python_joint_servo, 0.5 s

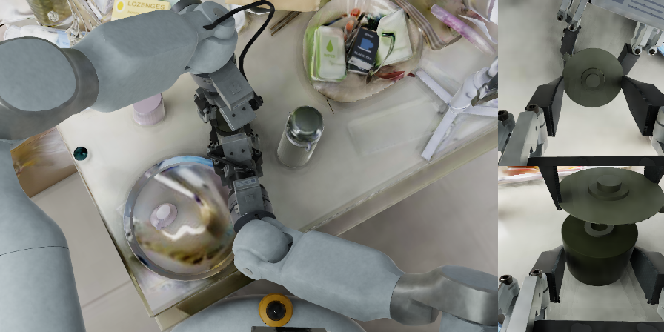R joints -38 82 -54 63 48 12 46, 488 105 20, 86 24 -46, 26 -96 0, 54. L joints 155 74 -74 -68 -18 -15 46, 484 103 85, -12 -9 -99, -58 81 0, 52. Camera 150 53 1243, 20 1 -98, 3 -100 0
right.servo_j([-0.671, 1.428, -0.944, 1.092, 0.834, 0.212, 0.796])
right.gripper.move(0.054)
left.servo_j([2.698, 1.295, -1.295, -1.186, -0.314, -0.257, 0.803])
left.gripper.move(0.052)

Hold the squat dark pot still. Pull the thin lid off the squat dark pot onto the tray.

right.servo_j([-0.672, 1.424, -0.946, 1.097, 0.833, 0.212, 0.796])
right.gripper.move(0.029)
left.servo_j([2.689, 1.290, -1.295, -1.189, -0.312, -0.248, 0.803])
left.gripper.move(0.036)
